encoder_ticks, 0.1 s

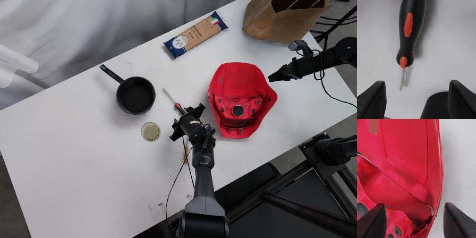R joints -13 92 -55 45 57 -30, 324 -241 151, 26 55 -80, -6 -81 -58, 42. L joints -37 105 -57 47 25 84, 375 120 86, 56 -2 -83, -29 93 -21, 48. Camera 233 214 896, 17 -9 -98, -49 -87 0
1900,3098,1427,2556,2699,1710,42,1623,3243,1402,2585,2330,3009,48

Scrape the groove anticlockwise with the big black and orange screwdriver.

1900,3098,1427,2556,2699,1710,42,1609,3269,1383,2609,2343,3024,48
